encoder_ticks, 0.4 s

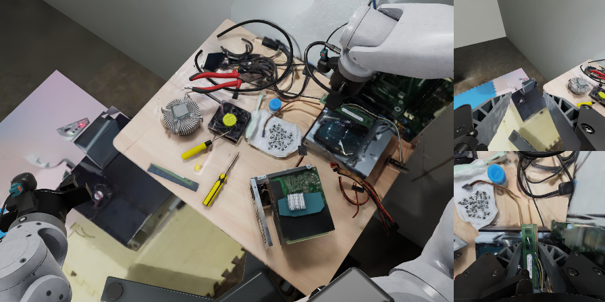R joints -19 -14 -19 -86 71 51 14, 320 -437 76, 0 0 -100, 36 -93 0, 26. L joints 65 -25 -39 -127 -88 27 48, 440 164 236, 73 -16 -66, -21 -98 0, 54. Camera 113 16 900, 29 -20 -94, -57 -82 0
1827,1893,1830,1075,2857,2623,2204,26,2786,1762,1602,603,1049,2354,2597,54

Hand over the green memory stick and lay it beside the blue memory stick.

1836,1901,1847,1035,2900,2659,2154,0,2786,1734,1613,587,1050,2358,2638,44
